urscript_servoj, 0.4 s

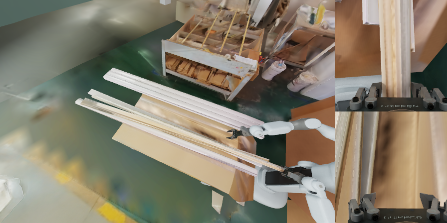R joints 21 87 -87 40 139 -38 31, 773 -51 129, 46 5 -88, 11 -99 0, 71. L joints 48 -37 20 -134 -143 20 -74, 226 31 104, 1 -44 -90, 7 -90 44, 47. Camera 1179 606 1304, 23 -45 -86, -88 -47 1
servoj([0.3746, 1.5150, -1.5259, 0.6918, 2.4181, -0.6642, 0.5362]) # right
rq_move(77) # right
servoj([0.8385, -0.6540, 0.3542, -2.3392, -2.5023, 0.3430, -1.2845]) # left
rq_move(136) # left

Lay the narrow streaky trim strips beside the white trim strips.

servoj([0.3744, 1.5157, -1.5285, 0.6911, 2.4199, -0.6593, 0.5351]) # right
rq_move(79) # right
servoj([0.7501, -0.8625, 0.4683, -2.2846, -2.4411, 0.2207, -1.3948]) # left
rq_move(247) # left
